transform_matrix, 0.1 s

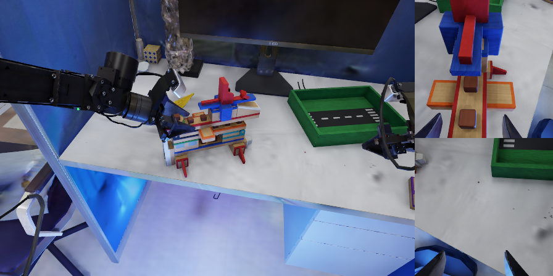R 297 -344 169, 54 25 -81, 25 -96 -13, 53. L 403 45 134, 25 -83 -49, -95 -30 2, 53. Camera -57 8 536, 71 -2 -71, 0 -100 3
right matrix: 0.806 0.246 0.539 0.297 0.130 -0.961 0.245 -0.344 0.578 -0.128 -0.806 0.169; gripper: 0.053
left matrix: 0.161 -0.955 0.250 0.403 -0.466 -0.297 -0.833 0.045 0.870 0.017 -0.493 0.134; gripper: 0.053

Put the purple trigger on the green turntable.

right matrix: 0.824 0.134 0.551 0.298 0.053 -0.986 0.160 -0.372 0.565 -0.103 -0.819 0.161
left matrix: 0.143 -0.957 0.253 0.397 -0.462 -0.290 -0.838 0.062 0.875 0.003 -0.483 0.160; gripper: 0.054
